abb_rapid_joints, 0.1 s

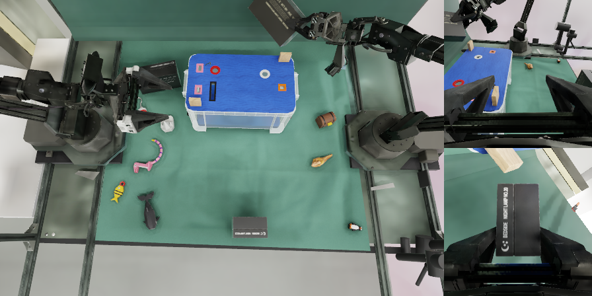R joints -51 -22 46 -81 -29 -68, 248 -147 263, 36 89 -29, -62 46 63, 51. L joints 0 -53 68 -1 -11 -4, -3 178 289, 2 -100 -7, -100 -2 8, 74. Camera -302 24 873, 30 2 -95, 2 -100 -1
T_ROB_R: MoveAbsJ [-51.4,-22.0,46.0,-80.9,-29.3,-67.9], vmax, fine, tool0;
T_ROB_R: g_MoveTo 50.6;
T_ROB_L: MoveAbsJ [-0.3,-53.0,68.0,-0.8,-10.7,-3.8], vmax, fine, tool0;
T_ROB_L: g_MoveTo 73.9;

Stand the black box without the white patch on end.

T_ROB_R: MoveAbsJ [-45.3,-23.0,41.2,-75.9,-25.5,-58.1], vmax, fine, tool0;
T_ROB_R: g_MoveTo 8.4;
